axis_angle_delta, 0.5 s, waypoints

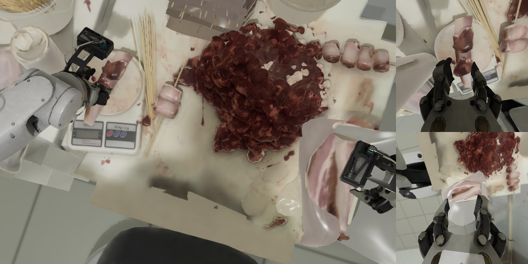R 370 -262 255, 9 49 -87, 98 -18 0, 61. L 424 293 76, 37 -7 -93, -20 -98 0, 41. Camera 204 -4 1222, 16 5 -99, 29 -96 0

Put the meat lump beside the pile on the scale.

right position: 0.0 0.0 0.0; gripper: 6.2
left position: -0.1 -0.1 -1.2; rotation: -0.43 0.49 -0.76 0.2; gripper: 3.9
